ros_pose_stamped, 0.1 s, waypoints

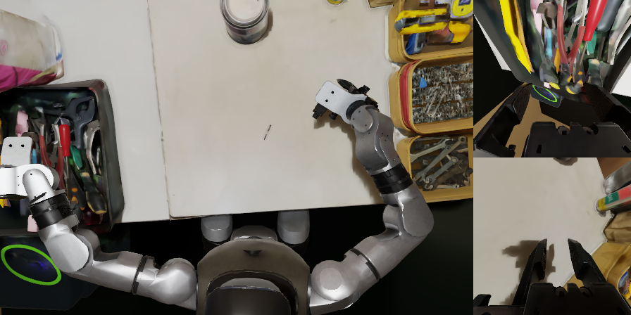R 378 -186 86, 52 24 -82, 79 -49 36, 32. L 175 485 196, -16 40 -90, 0 -91 -40, 81. Camera 292 -7 874, -9 6 -99, 0 -100 -6
right_pose: {position: {x: 0.3781, y: -0.1858, z: 0.0862}, orientation: {x: 0.809, y: 0.504, z: 0.299, w: 0.036}}
right_gripper: {position: 0.0316}
left_pose: {position: {x: 0.1749, y: 0.4851, z: 0.1958}, orientation: {x: -0.975, y: -0.018, z: 0.080, w: 0.205}}
left_gripper: {position: 0.0809}

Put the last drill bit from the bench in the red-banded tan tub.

right_pose: {position: {x: 0.3666, y: -0.1323, z: 0.0787}, orientation: {x: 0.714, y: 0.649, z: 0.261, w: 0.016}}
right_gripper: {position: 0.0315}
left_pose: {position: {x: 0.1749, y: 0.4847, z: 0.1957}, orientation: {x: -0.975, y: -0.022, z: 0.081, w: 0.205}}
left_gripper: {position: 0.0822}
